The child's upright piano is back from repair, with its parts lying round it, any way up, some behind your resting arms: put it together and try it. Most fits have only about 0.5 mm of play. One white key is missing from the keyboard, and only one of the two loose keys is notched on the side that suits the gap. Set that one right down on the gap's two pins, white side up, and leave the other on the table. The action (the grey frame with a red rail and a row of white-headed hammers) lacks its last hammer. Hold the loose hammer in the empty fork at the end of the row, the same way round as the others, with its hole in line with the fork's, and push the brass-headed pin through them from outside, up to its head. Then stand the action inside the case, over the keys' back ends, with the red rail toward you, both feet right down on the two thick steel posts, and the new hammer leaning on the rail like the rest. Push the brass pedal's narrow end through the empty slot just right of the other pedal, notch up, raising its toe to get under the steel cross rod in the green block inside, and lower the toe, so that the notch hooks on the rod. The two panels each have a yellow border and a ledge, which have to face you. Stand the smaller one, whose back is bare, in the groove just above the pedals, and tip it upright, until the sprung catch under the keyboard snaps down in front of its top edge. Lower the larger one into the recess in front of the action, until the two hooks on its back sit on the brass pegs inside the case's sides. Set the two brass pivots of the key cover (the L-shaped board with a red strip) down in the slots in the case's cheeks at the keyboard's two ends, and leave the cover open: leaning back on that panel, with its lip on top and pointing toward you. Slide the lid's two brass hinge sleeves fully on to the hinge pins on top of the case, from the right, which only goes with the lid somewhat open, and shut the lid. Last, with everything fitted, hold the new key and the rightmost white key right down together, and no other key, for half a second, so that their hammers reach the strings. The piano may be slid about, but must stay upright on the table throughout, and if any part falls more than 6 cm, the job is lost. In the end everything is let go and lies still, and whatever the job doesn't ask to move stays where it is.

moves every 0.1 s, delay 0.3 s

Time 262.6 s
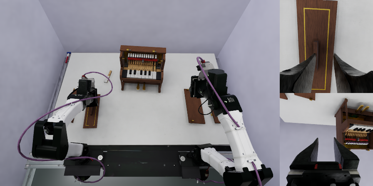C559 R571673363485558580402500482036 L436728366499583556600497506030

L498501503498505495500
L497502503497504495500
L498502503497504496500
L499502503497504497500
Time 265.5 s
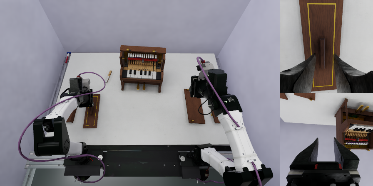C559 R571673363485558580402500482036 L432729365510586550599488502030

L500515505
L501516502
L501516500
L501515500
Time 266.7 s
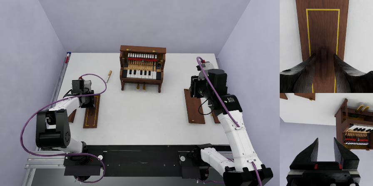C559 R571673363485558580402500482036 L432737367510586550599488502030

L501507495
L501507495
L501506496
L501503498
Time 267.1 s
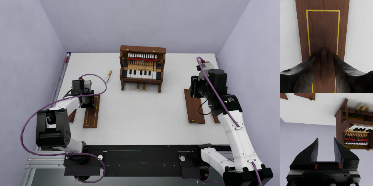C559 R571673363485558580402500482036 L432737368510586550599488502030

L501503498
L501503498
L501503498500500500470
L501503498500500500470
L501503497500500499481
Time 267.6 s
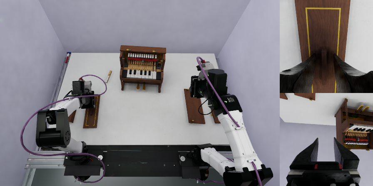C559 R571673363485558580402500482036 L432738367510586550599488502030

L501503497500500499493
L501502498500500500493
L501503497500500500493
L501501497
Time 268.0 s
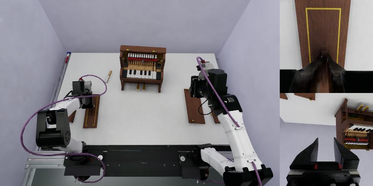C559 R571673363485558580402500482036 L432738367510586551599488502008

L501500498
L501494498
L501488497
L503477497500501500493
L504467496500502501493
L509460496503505504493
L514457499507509507493
L520460496510513511493
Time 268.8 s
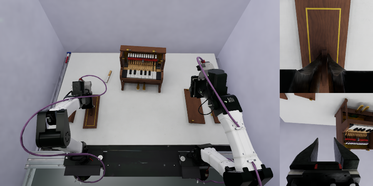C559 R571673363485558580402500482036 L432738366510586550599488502008

L523465494510515514493
L523468492511517517493
L522471490511517519493
L519474488511516519493
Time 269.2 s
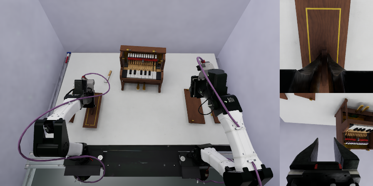C559 R571673363485558580402500482036 L438728365510584554599493493008

L517476487511516520493
L516476488511515520493
L516475489512515521493
L516474490512515521493
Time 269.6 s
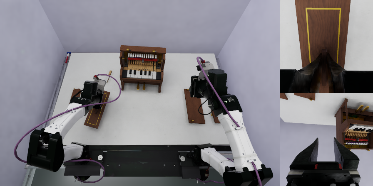C559 R571673363485558580402500482036 L448721363510578561596508474008

L516473490513515521493
L515473491513515520493
L515471491514515520493
L514471494514514519493
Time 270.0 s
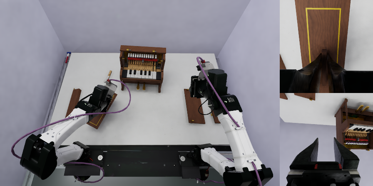C559 R571673363485558580402500482036 L457715360510573567587527458008

L514471496515513519493
L515476502516512518493
L517480508518511516493
L521487516521510514493
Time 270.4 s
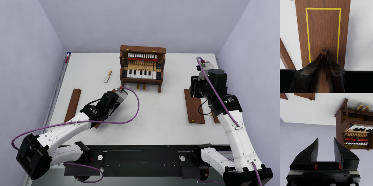C559 R571673363485558580402500482036 L465710356512568572572545446008

L524496521522510514493
L526499522523511514493
L529495524525511512493
L530489525526511509493
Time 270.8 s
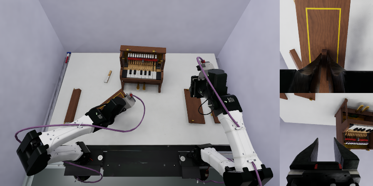C559 R571673363485558580402500482036 L471709356514560579556561443008

L532485525526511507493
L531484524525510506493
L532483523525510506493
L532483522525511506493
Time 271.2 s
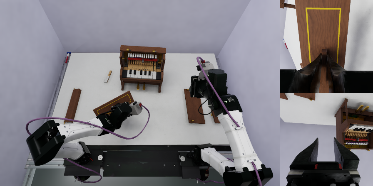C559 R571673363485558580402500482036 L478716360517551585537576447008

L532483520524511505493
L531483520524511505493
L533482520525512505493
L535483520525513505493
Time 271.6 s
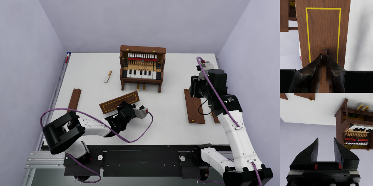C559 R571673363485558580402500482036 L486719366524539589522587456008

L537484519525515505493
L537480520524514504493
L538476522524513502493
L531468520520509497493
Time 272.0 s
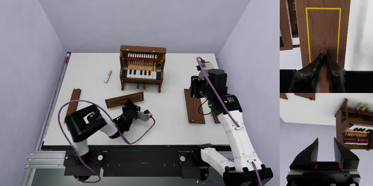C559 R571673363485558580402500482036 L494724370531529591507594468008

L526468521517506495493
L519471521513503495493
L518477522510502495493
L514481517508501496493
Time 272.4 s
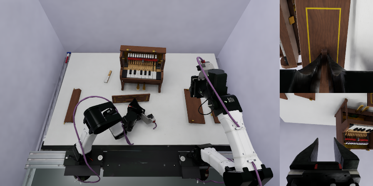C559 R571673363485558580402500482036 L502726374540520589496598480008

L511484515506501496493
L511484514506501496493
L511485515505500496493
L511485516505500496493
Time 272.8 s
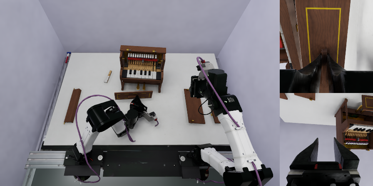C559 R571673363485558580402500482036 L505724378542515590496599486008

L510486515505500497493
L509487514505500497493
L508489513504500498493
L507488511504500498493
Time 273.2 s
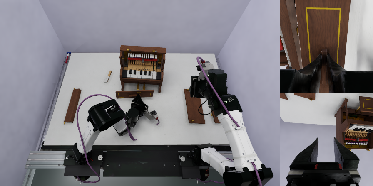C559 R571673363485558580402500482036 L507724380543513590498599487008

L507487510504500498493
L506487509504500498493
L505488508504500498493
L505488508504500498493
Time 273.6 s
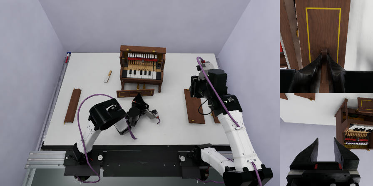C559 R571673363485558580402500482036 L508724381543513590498599487008

L505488508504500498493
L504488507503500498493
L503491504
L501495501
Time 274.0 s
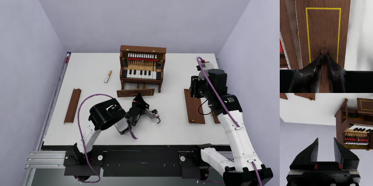C559 R571673363485558580402500482036 L509724382543512590498599488008

L501496500
L501497500
L500497500
L500497500
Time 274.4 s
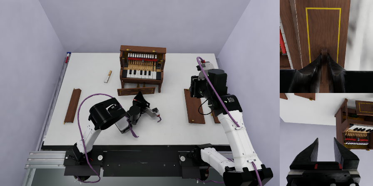C559 R571673363485558580402500482036 L510722384543510590499599490008

L500497500
L500497500
L500497500
L500497500
L500497500
L500497500
L500497500
L500497500
L500497500
L500497500
L500497500
L500498500
L500497500
L501497501
L501497502
L502497503
L503497504500501499493
L504497505
L504498505
L504499505499502500493
L504501504
L503502503
L502503502
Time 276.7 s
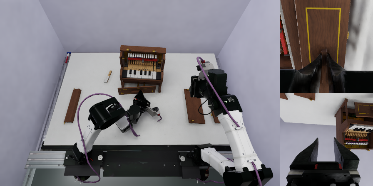C559 R571673363485558580402500482036 L511720385544508590501600491008

L502504501
L501504501
L501504501
L500504501
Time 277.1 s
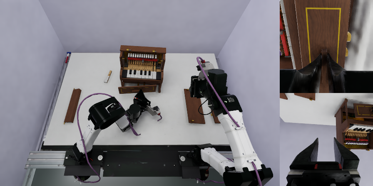C559 R571673363485558580402500482036 L511720385545507589501600491008

L500503500
L500503500
hold
hold
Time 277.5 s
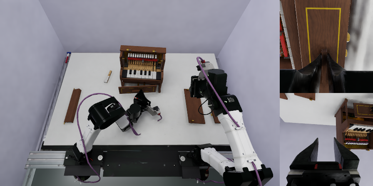C559 R571673363485558580402500482036 L511720386545509589500600490008

hold
hold
L500500500
L501500501
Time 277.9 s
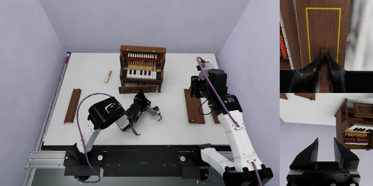C559 R571673363485558580402500482036 L511721386545510589499599490008

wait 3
L500502501
hold
L500501501
L501501501
L501502502
L501502502
L501502501
L500504501
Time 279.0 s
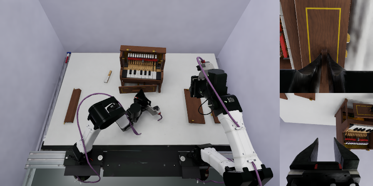C559 R571673363485558580402500482036 L512720386545509589500600490008

L500504500
L500504500
L500503500
L500503500
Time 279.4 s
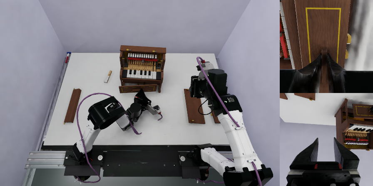C559 R571673363485558580402500482036 L512720387545508589501600490008

L500503500
L500502500
L500502500
L500502500
L500502500
L500502500
L500502500
L500502500
L500502500
L500502500
L500502500
L499502500
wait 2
L500501500
hold
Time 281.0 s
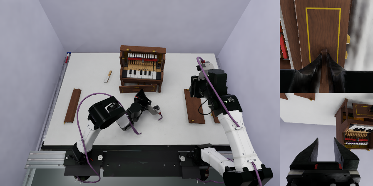C559 R571673363485558580402500482036 L512720387545509589500599490008

L501501501
hold
L501499502
L501499502
L501498502
L502498502
L502499502
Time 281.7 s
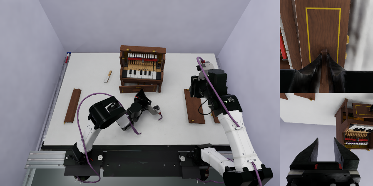C559 R571673363485558580402500482036 L512721387545509589500599490008

L502499502
L501499502
L501500502
L501499502
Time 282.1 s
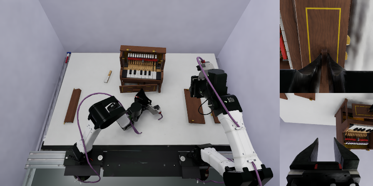C559 R571673363485558580402500482036 L513720388545509589500599490008

L502499502
L502499502
L501499502
L501500501
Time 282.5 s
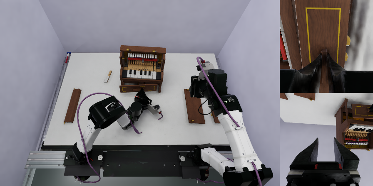C559 R571673363485558580402500482036 L513720388545509589500599490008

L501500502
hold
L501499502
hold
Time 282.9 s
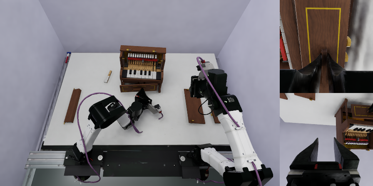C559 R571673363485558580402500482036 L513720388545509589500599490008

L501499501
L501499501
L501499501
L501499501
hold
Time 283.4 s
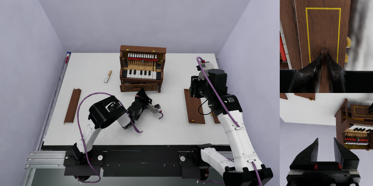C559 R571673363485558580402500482036 L513720389545509589500599490008

L501500501
hold
hold
hold
hold
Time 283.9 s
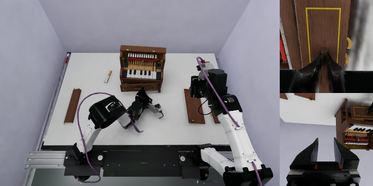C559 R571673363485558580402500482036 L514720389545509589500599490008

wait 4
L501500501
hold
hold
hold
L500500500
L500500501
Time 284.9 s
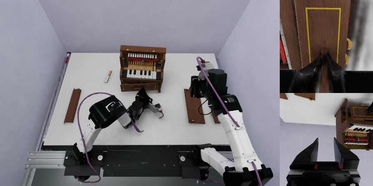C559 R571673363485558580402500482036 L514720390545509589500599490008

hold
L500500502
hold
L501500502
hold
L502500501
L502500501
L502500502
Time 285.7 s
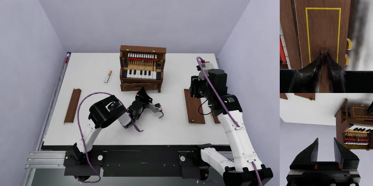C559 R571673363485558580402500482036 L514720390545509589500599490008

hold
hold
L501500501
L501500502
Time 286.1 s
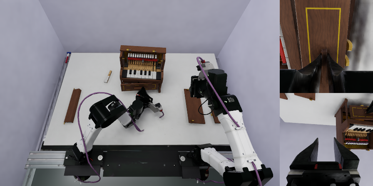C559 R571673363485558580402500482036 L514720391545509589500599490008

L501500502
L501500502
hold
L501500501
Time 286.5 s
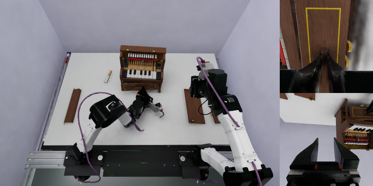C559 R571673363485558580402500482036 L515720391545509589500599490008

L501500501
L501500502
L501500502
hold
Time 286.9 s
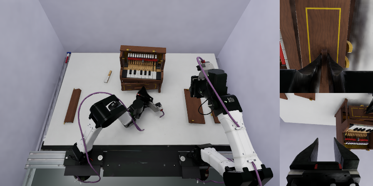C559 R571673363485558580402500482036 L515720391545509589500599490008

hold
hold
hold
hold
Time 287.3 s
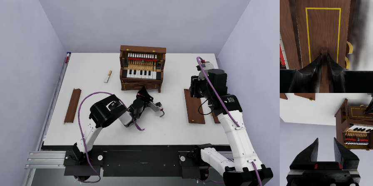C559 R571673363485558580402500482036 L515720392545509589500599490008

L501500501
hold
L501500502
hold
L501500502
L501500502
L502500503
L502500504
